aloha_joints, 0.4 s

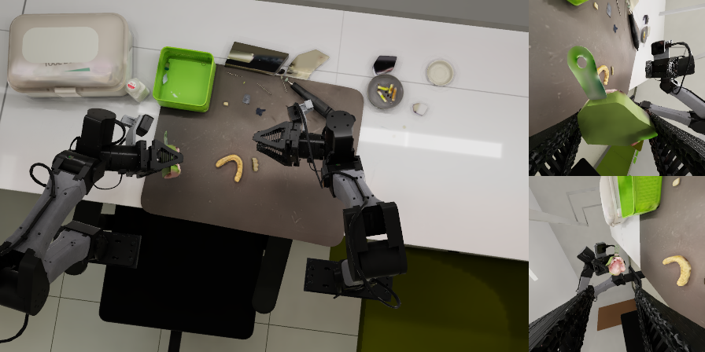R joints 16 98 37 37 -74 79, 281 -60 156, -2 99 -12, -22 -13 -97, 53. L joints -10 67 35 -29 53 -36, 215 134 140, 14 -84 -53, 10 -52 85, 77. Camera 49 -103 1337, 13 2 -99, 13 -99 0
[-0.173, 1.175, 0.614, -0.502, 0.926, -0.620, 0.82, 0.274, 1.710, 0.647, 0.640, -1.294, 1.382, 0.57]

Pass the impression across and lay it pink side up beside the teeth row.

[-0.328, 1.242, 0.481, 0.260, 1.084, -1.011, 0.39, 0.310, 1.831, 0.619, 1.134, -1.262, 1.696, 0.58]
